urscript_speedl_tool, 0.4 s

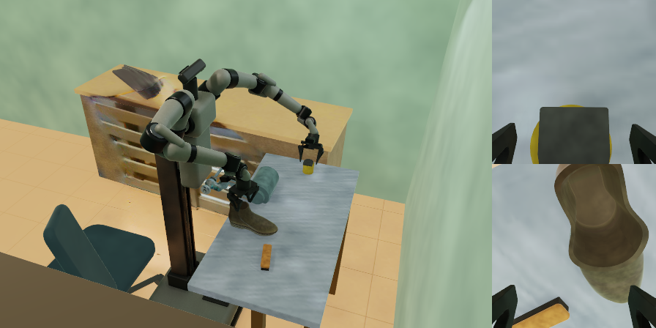R -11 1106 1333, 0 100 0, 65 0 76, 73. L 307 1185 1760, -21 77 -61, -94 1 33, 76. Camera 1250, 0 56 83, 100 0 0

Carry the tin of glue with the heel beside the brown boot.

speedl(in_tool([-0.148, -0.036, 0.023, 0.01, 0.01, 0.98]), a=5) # right
rq_move(46) # right
speedl(in_tool([-0.013, -0.001, 0.013, -0.01, -0.45, 0.02]), a=5) # left
rq_move(41) # left
